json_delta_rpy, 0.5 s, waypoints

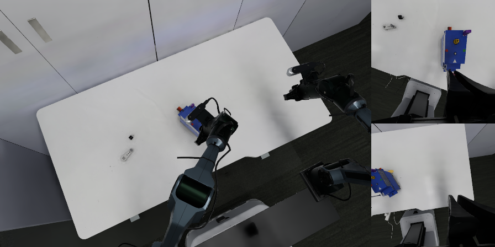R 300 -343 278, 31 -5 -95, -11 -99 2, 16. L 326 -5 181, 21 11 -97, 38 -93 -3, 6. Camera 132 192 1229, 23 -13 -96, -43 -90 2

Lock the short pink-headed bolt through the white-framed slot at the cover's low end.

{"right": {"position": {"x": -0.3, "y": 0.0, "z": -0.3}, "grip": 0.17}, "left": {"position": {"x": 0.6, "y": -7.4, "z": -0.1}, "rotation": {"roll": -0.9, "pitch": -1.2, "yaw": -1.2}, "grip": 0.00}}
